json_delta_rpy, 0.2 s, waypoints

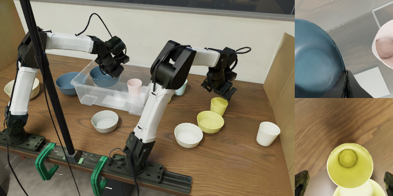R 410 -523 129, 35 -23 -91, -55 -83 0, 93. L 431 -15 131, 51 -5 -86, -38 -91 -17, 3. Camera -438 -412 728, 76 21 -62, 27 -96 1

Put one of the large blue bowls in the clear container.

{"right": {"position": {"x": -2.1, "y": 0.3, "z": -3.9}, "rotation": {"roll": 0.3, "pitch": 0.5, "yaw": -0.1}}, "left": {"position": {"x": -7.1, "y": -3.4, "z": -4.3}, "rotation": {"roll": 0.8, "pitch": 0.2, "yaw": -1.0}, "grip": 0.00}}
